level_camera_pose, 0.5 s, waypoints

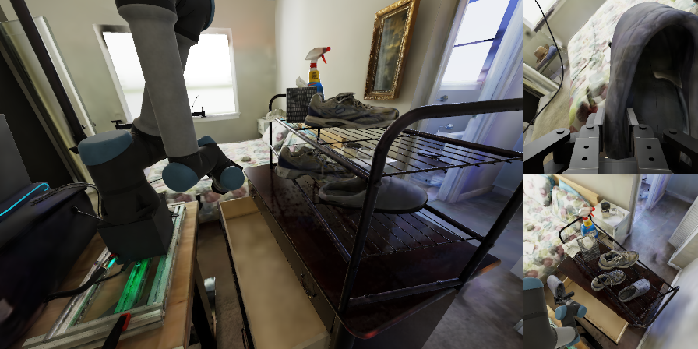R -227 361 738, -43 39 81, 75 66 8, 18. Camera 442, -2 43 90, 100 5 0
R443590435457539581575566508018

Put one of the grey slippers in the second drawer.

R463629429458554573591530530000
